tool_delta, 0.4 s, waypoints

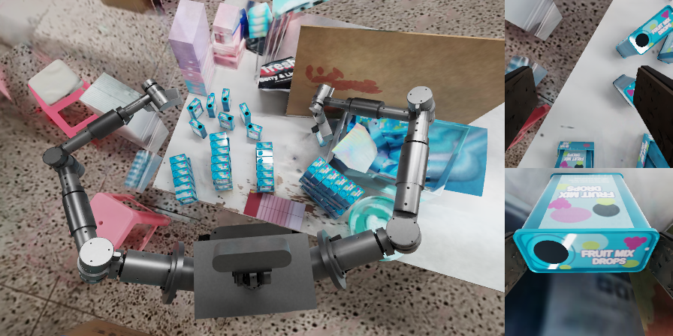R 344 1235 566, 36 93 11, -28 0 96, 78. L -370 1108 621, -8 96 26, 96 1 27, 61. Camera 1340, 0 96 30, 100 0 0

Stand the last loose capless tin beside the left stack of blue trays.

R508498520500500500498 L500500500500500500499
